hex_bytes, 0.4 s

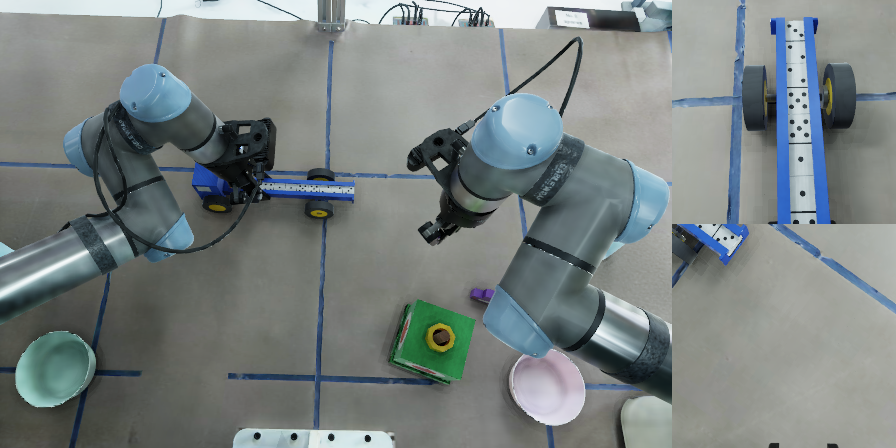R 191 681 240, 1 100 0, 83 -1 56, 35. L -130 765 357, 34 94 0, -4 1 -100, 33. Camera 807, 1 94 35, 100 -1 0

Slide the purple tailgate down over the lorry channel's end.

5A98FF89A815800C5B9D0800800800800800800FFD
